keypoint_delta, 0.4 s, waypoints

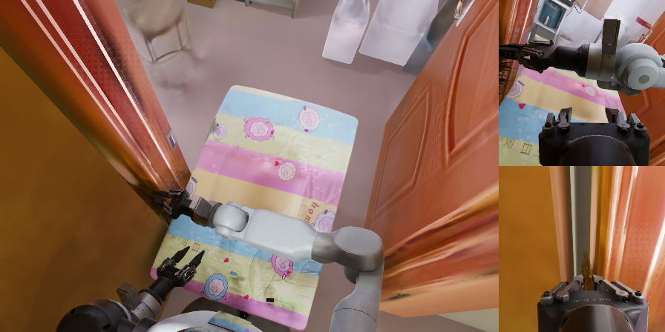R -296 1133 357, -84 39 38, 42 0 91, 16. L -156 1087 178, 51 42 75, 82 -49 -29, 55. Camera 1329, 0 93 37, 100 0 0

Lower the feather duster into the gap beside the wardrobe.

R498551496506500514493501485 L500500500504498499496502501
